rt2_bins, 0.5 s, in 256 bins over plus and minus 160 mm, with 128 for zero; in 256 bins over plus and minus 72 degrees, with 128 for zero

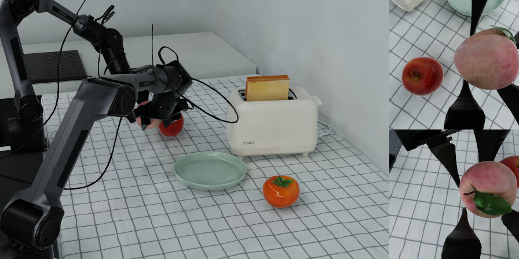R 319 172 88, -12 62 -77, 98 17 -2, 55. L 289 243 85, 27 -41 -87, -83 -56 0, 47. Camera 57 -1194 679, 24 88 -40, 96 -26 0

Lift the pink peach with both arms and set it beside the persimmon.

0 147 52 126 127 128 120 117 151 54 127 128 128 119 135
